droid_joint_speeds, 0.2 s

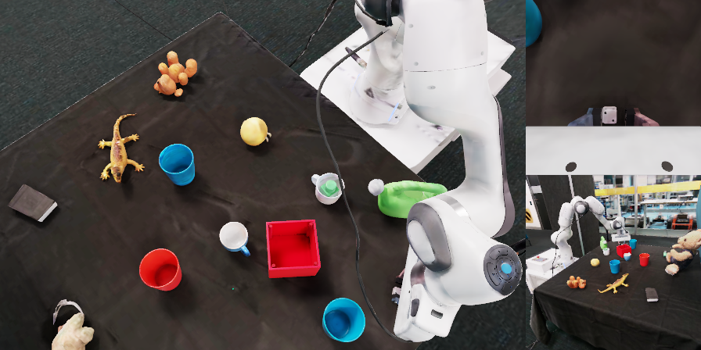R joints 13 25 34 -116 -35 128 -4, 425 394 20, 11 -20 -97, -88 -48 0, 25. Camera 739 318 851, -30 -33 -89, -74 67 0

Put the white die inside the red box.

[-0.01, 0.01, 0.01, 0.00, -0.03, 0.01, 0.03, 0.83]
